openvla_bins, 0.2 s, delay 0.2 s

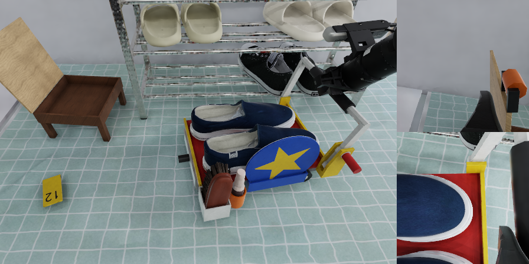R 284 -95 548, -10 16 98, 98 -15 13, 26. L -488 -165 482, 7 -68 73, 99 -6 -16, 59. Camera 538, -1 -69 -72

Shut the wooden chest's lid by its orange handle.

128 128 128 128 128 128 66 128 128 128 128 127 129 147
